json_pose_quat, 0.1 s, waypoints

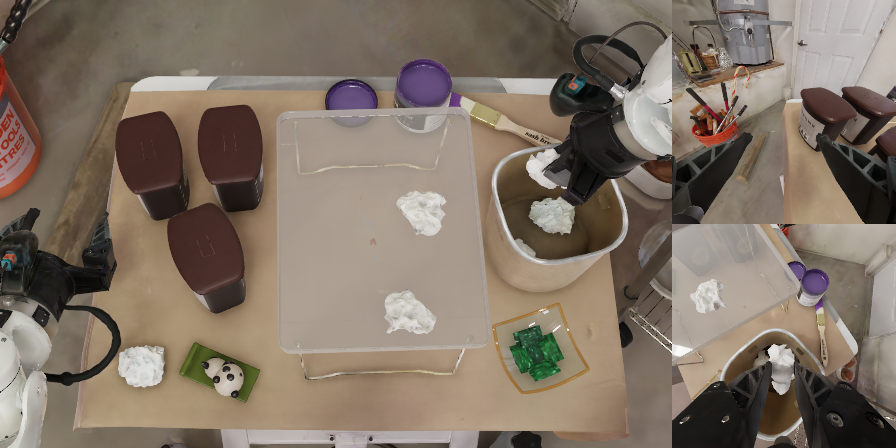R 518 -232 175, 20 30 -93, 85 -53 1, 20. L 495 315 99, 88 -12 -46, -11 -99 5, 85. Camera 84 19 1054, 39 -1 -92, -3 -100 0
{"right": {"position": [0.518, -0.232, 0.175], "rotation": [0.083, -0.859, -0.478, -0.164], "gripper": 0.020}, "left": {"position": [0.495, 0.315, 0.099], "rotation": [0.048, 0.854, -0.033, 0.517], "gripper": 0.085}}

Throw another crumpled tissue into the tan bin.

{"right": {"position": [0.497, -0.241, 0.162], "rotation": [0.086, -0.869, -0.459, -0.166], "gripper": 0.016}}
